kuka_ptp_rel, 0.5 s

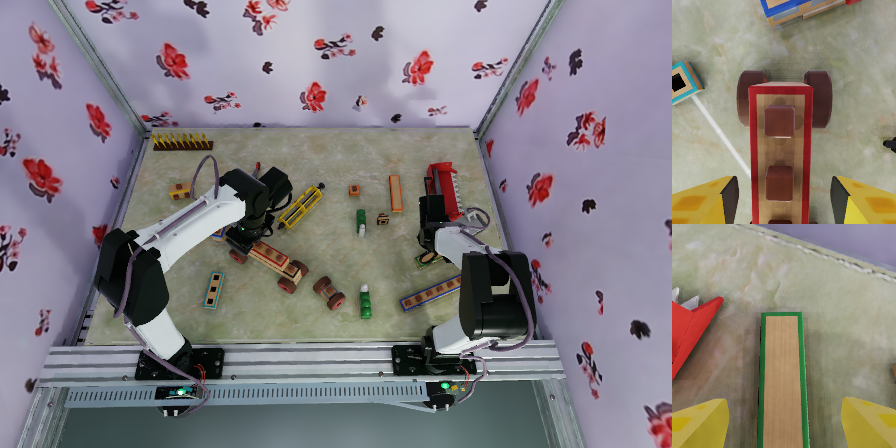R joints 1 88 41 -20 40 58, 299 -403 49, 30 -63 -71, -90 -43 0, 58. L joints -37 102 85 -76 -15 -95, 276 146 121, 12 23 -97, 85 -53 -2, 48. Camera -121 -44 912, 48 -3 -88, -2 -100 2

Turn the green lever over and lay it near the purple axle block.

R: PTP_REL {A1 -2.71, A2 3.76, A3 -1.26, A4 7.00, A5 -1.12, A6 -3.15}
R: GRIP(57.4)
L: PTP_REL {A1 0.00, A2 0.00, A3 0.00, A4 0.05, A5 0.00, A6 0.00}
L: GRIP(48.0)
